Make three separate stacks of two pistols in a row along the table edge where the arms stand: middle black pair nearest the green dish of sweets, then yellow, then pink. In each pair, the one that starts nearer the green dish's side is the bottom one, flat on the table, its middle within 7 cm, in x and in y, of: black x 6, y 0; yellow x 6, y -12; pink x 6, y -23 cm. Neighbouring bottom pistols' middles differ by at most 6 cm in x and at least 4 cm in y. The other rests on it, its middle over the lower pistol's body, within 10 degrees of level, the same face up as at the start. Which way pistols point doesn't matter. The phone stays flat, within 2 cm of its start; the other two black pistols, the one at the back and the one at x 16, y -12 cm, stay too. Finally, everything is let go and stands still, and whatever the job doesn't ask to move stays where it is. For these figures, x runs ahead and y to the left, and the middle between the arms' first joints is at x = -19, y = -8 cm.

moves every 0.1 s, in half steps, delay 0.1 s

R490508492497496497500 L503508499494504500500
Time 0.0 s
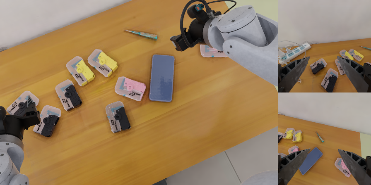C575 R531701345464581546577498563078e614639267 L418703293479558578596499527079e430686168

R481516483493492495500 L506514496486510496500
R464524472489488491500 L508522497478516495500e451472519
R456530464486484488500 L506526496474518496500e429454525
R447530461485482489500 L500530494471520501500
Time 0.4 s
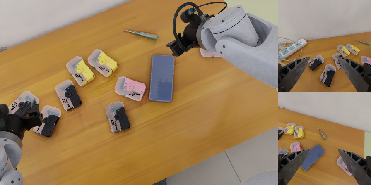C575 R528705341467586538573498568078e612642270 L421708292489568572598497518079e424682170

R448532463487482490500e464508539 L501530492471520501500
R448532463488482488500e462478549 L501530492470520500500e413408542
R452524469488482486500 L499530493469520502500e420404551
R452516474491482485500 L494528493471520507500
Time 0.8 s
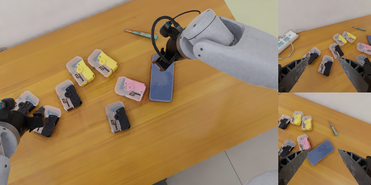C575 R519714332471593524564500577078e604644277 L425715290501583556600497503079e409668178

R451520471491482485500 L498526495471520507500
R451522471492482484500 L502526496470520505500e458408574
R452524469492480484500 L497526497471520507500
R450526468492480484500 L494524498472520510500
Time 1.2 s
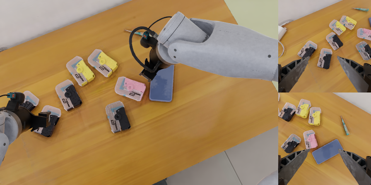C575 R510719325480597513555500584078e594638287 L427722288506593536599498489079e399652191

R451528467492482484500 L501524498472522510500
R469514481498488490500 L497510503484514506500
R474514485498488490500 L497510503486510507500
R477522482496488488500e441476521 L502518496482512506500e512454559
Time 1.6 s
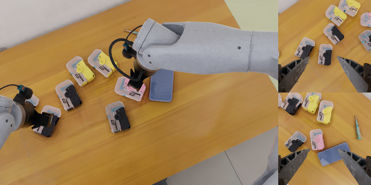C575 R503724319487599506546500589078e581634294 L427727287506598520597499477079e398639205

R472522478496488490500e437476521 L504516500484514506500
R480510490498492495500 L497508503491508507500
R487510495498494495500 L499508502491506505500e513474536
R490514494499494493500 L500510500492506503500e515472537
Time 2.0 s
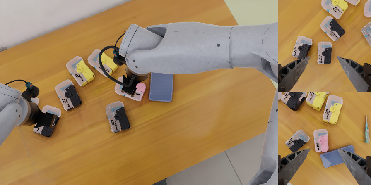C575 R499728316493600503540500592078e572630297 L428730286504599509596499471079e400632214

R491516490499494493500e458476508 L499508502493508506500
R491516490498496495500e458468508 L499506502494506504500
R494508500500494494500 L501506503495504502500
R492506499500494496500 L500506500494504504500e517472531
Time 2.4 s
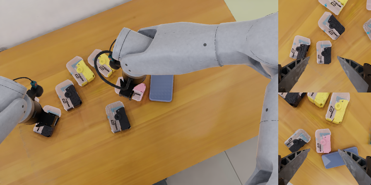C575 R497731314497600501537500593078e566627299 L428732286502600504594500467079e403629220

R493510495500496496500 L501506498492506503500e519464536
R494512493498496495500e460474503 L495504502494506504500
R497508492e461464501 L494502504
R500498506 Le510484513
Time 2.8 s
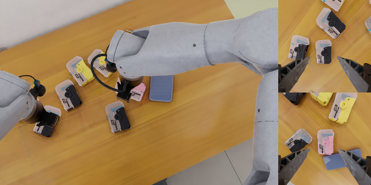C575 R496733312500600499535501594078e561625299 L428733286500600500593500464079e406625225

R498498506 Le508484512
L497498503
hold
hold
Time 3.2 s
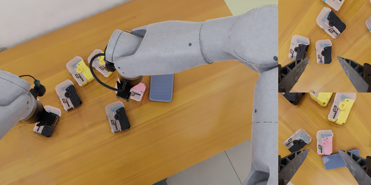C575 R496732313500600500534500594078e558624299 L428733286500600500593500464079e407624227

hold
R502518501 L502518501
R504536502502502501500 L503534499500496500500
R506550496 L502550494
R504556495e465510501 L502556496e522510531
R502546496e461502499 L502546496e524500532
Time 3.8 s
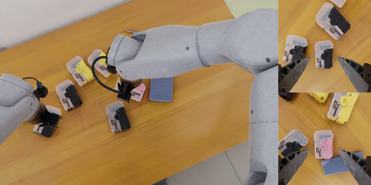C575 R496740314499600501536500593078e557626299 L429740286501600500594499466079e408626228

R504530502 L495530496
R499512502500500500460 L497512501499500502460
R502506496498500499460 L501506498499498502460
R501502498500500500460 L501502498500500500460
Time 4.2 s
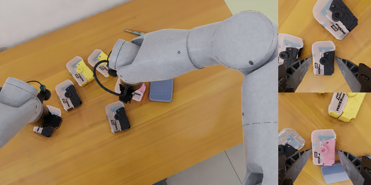C575 R496745313500600500535500594061e552627299 L429745286500600500594500466061e410627232

R500500500500500500460 L503502499500500500460
R501500498500500500460 L501502498500500500460
R501500498500500500460 L501502498500500500460
R500486500 L502486496
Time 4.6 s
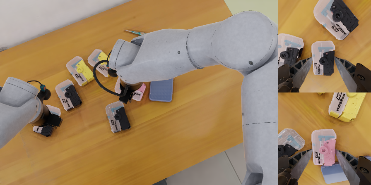C575 R496745313500600500535500594058e552626299 L429745286500600500594500466057e410627232

R500470500 L502472496
R503448497e503450497 L503448497e502450496
R504434495e507436494 L506434496e502438494
R515432485 L515434485
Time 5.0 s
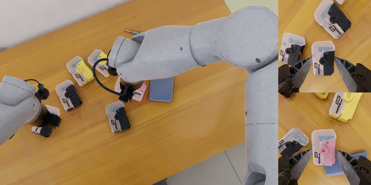C575 R497738312500600500536500593058e554621299 L429738285500600500594500467057e410622231

R523438471 L529440473
R520464478 L522466479
R509486495e504482495 L509488495e504482500
R504498500e494490498 Le507490505
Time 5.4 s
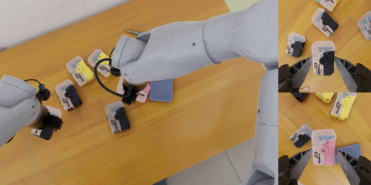C575 R499729309499600500535500594058e558613298 L433729282500600500594500466057e409614228

hold
hold
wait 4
R515500480500506500490 L518500482500492500490
R529502462500514500490 L537500463500486500490
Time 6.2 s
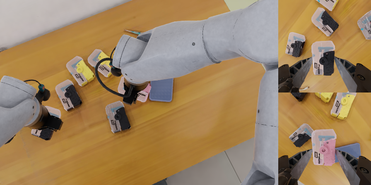C575 R500729308500600501536500593058e558611298 L434729281499600500595501467057e410612228

R540502452498518499490 L547502450498482499490
R541502450500518500490 L548502448500480500490
R542502446500518500490 L549502445500480500490
R530500465498512499490 L533500462498488499490
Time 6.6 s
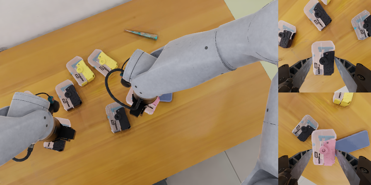C575 R507729298500600501547499588058e563610297 L443730272499600500598501481057e409611227

R529500467498512499490 L533500464498488499490
R535502458502516501490 L539502458500482500490
R543504444500518500490 L552502444500482500490
R529502462498512499490 L533502464500488500490
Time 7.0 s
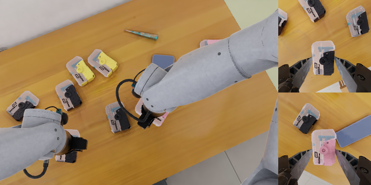C575 R514730290500600501556499583058e568609296 L451730263500600500600500493057e409610226

R525508467497512501490 L535506463498488499490
R531516463499516502490 L542512457500482500490
R541520450498518499490 L554514444499482497490
R535530454498518499490 L548528448498482499490e498544510
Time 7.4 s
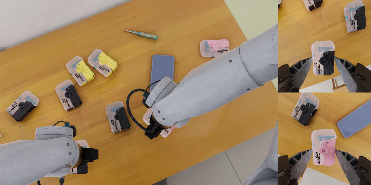C575 R519732283499600501564500576058e573611295 L459731255499600500600501506057e409613228

R530542460498516499490e518546503 L543542453498482499490e500558515
R522534472498510499490e514538504 L534532466497488497490
R510532480 L519534480
R506538492 L510544491
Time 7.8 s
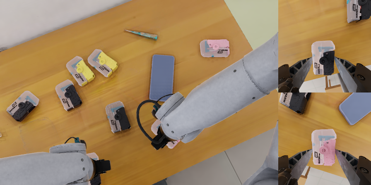C575 R524738276499600501571500570058e575617296 L466738248500600500599500516057e409621230

R506536496 L503542493
R503528497 L500530496
R500514500501500498514 L499516502499498502514
R500504500500500500512 L500506500499498502513
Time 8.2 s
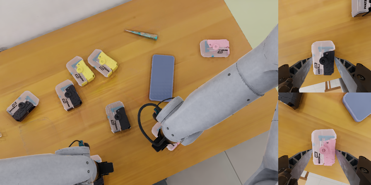C575 R525744275500600500572500570058e574621297 L467744247500600499599500516058e411625232

R499500502500500500510 L499502502502500501511
hold
hold
hold
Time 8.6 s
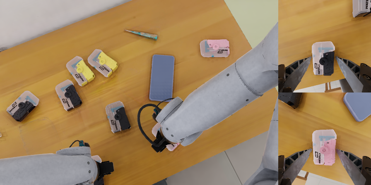C575 R525744275500600500571500570068e573621297 L467745247500600500599500517069e411626233

hold
R500486500 L498486499
R500470500 L498470499
R498448504 L498448506
R501434509e548466479 L497434512e481468468
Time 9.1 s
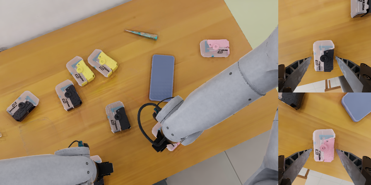C575 R525740275501600500571499570068e575619296 L467741246500600499599500517069e410623231

R510436528501500503510e563466470 L491434533503500499510e481470468
R515442541501502503510 L487442547501498498510
R511466531502502501506 L489466537502498501506
R502486512 L493488521
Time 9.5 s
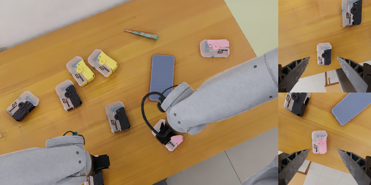C575 R528729280501600500571499570077e585613291 L465730251501600499599500516078e408617227

R501498498 L496498505
L497498503
L498498504
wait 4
R514500523500492500500 L492500520500498500500
R526502548500484500500 L486500538500494500500
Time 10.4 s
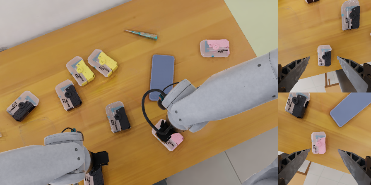C575 R528728281500600500570500572077e586612290 L465729253500600499599500517078e408617227

R534500569502484501500 L483500551502492501500
R536500569502484501500 L483500551502492501500e497518501
R537500572502484501500 L481502551500492500500e496524500
R526500552502488501500 L488504534501492498500
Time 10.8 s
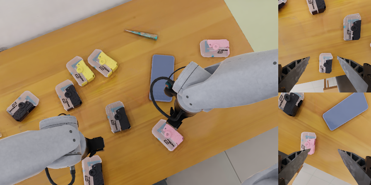C575 R534728292500600500559500581077e592611287 L461728262500600500598500522078e408618227

R526500552502490501500 L486502538500492500500
R532500559500482500500 L484502543500492500500
R538500570503482499500 L482502553502492501500e501522507
R529500551503490499500e488480504 L490502535e497524501
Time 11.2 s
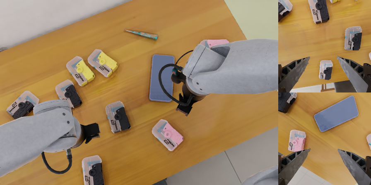C575 R540729303499600500548501588077e595611285 L458729270500600500596500527078e408620228

R527500550501488498500e477474508 L490502535501494498500
R532498563503480499500 L484502543500492500500
R536498574503480499500 L481502551500490500500
R529500551501488498500 L490502535e502524505
